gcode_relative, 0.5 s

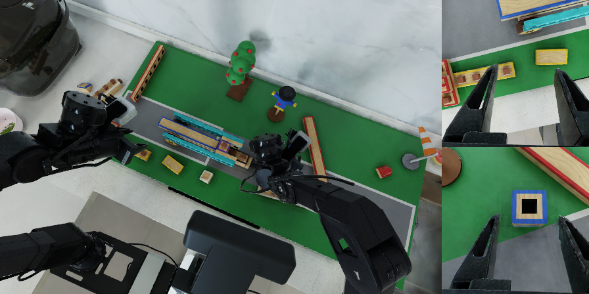R 430 -109 65, 68 -30 -67, -40 -92 1, 54. L 278 278 202, 50 -16 -85, -30 -95 0, 49. Camera 179 19 740, 27 10 -96, 35 -94 0

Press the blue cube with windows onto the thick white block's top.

T1 G91 G1 X1.1 Y0.4 Z-0.1 A0.1 B0.1 C0.1 S0.0
T2 G91 G1 X0.0 Y0.0 Z0.0 A0.0 B0.0 C0.0 S49.4
